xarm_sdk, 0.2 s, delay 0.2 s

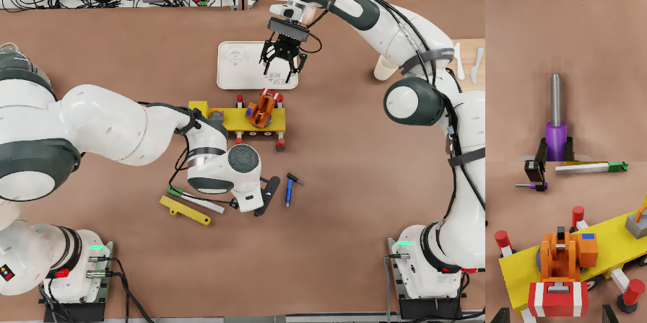R 537 -95 144, -66 32 -68, 43 90 1, 74. L 175 20 12, 0 1 -100, -87 49 0, 16. Camera -86 10 1033, 35 1 -94, -1 -100 -1
right.set_servo_cartesian([536.6, -94.6, 144.2, 179.3, -46.9, 154.9])
right.set_gripper_position(705)
left.set_servo_cartesian([175.0, 19.8, 12.3, 179.8, 0.8, -119.1])
left.set_gripper_position(151)

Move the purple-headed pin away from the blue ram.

right.set_servo_cartesian([537.3, -96.0, 142.1, 179.5, -46.8, 154.5])
right.set_gripper_position(706)
left.set_servo_cartesian([175.2, 23.3, 13.3, 179.8, 1.0, -119.1])
left.set_gripper_position(0)
